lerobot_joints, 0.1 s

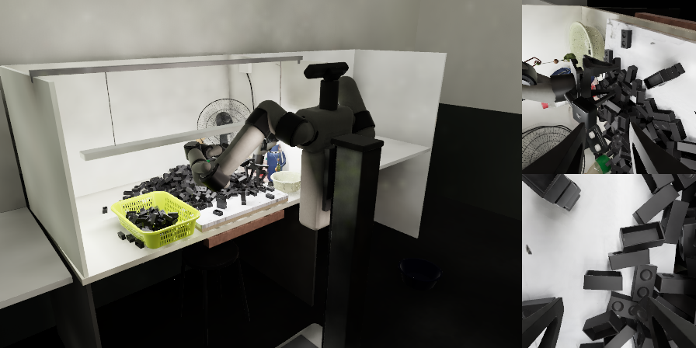R joints -54 25 -64 -63 1 18 -59, 530 -121 70, 0 25 -97, 100 2 1, 68. L joints -18 43 -17 -107 -36 -59 -48, 443 49 220, 12 -78 -61, -8 60 -79, 35. Camera -848 990 753, 72 -60 -34, -64 -77 0
{"right_j1.pos": -53.8, "right_j2.pos": 25.4, "right_j3.pos": -63.9, "right_j4.pos": -63.3, "right_j5.pos": 0.9, "right_j6.pos": 18.5, "right_j7.pos": -58.8, "right_grip.pos": 76, "left_j1.pos": -18.1, "left_j2.pos": 42.9, "left_j3.pos": -16.7, "left_j4.pos": -106.8, "left_j5.pos": -35.6, "left_j6.pos": -59.5, "left_j7.pos": -47.8, "left_grip.pos": 39}

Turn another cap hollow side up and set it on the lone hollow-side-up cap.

{"right_j1.pos": -53.3, "right_j2.pos": 24.8, "right_j3.pos": -63.6, "right_j4.pos": -62.4, "right_j5.pos": 0.4, "right_j6.pos": 18.0, "right_j7.pos": -59.0, "right_grip.pos": 77, "left_j1.pos": -18.1, "left_j2.pos": 42.7, "left_j3.pos": -16.8, "left_j4.pos": -106.8, "left_j5.pos": -35.4, "left_j6.pos": -59.6, "left_j7.pos": -47.7, "left_grip.pos": 41}
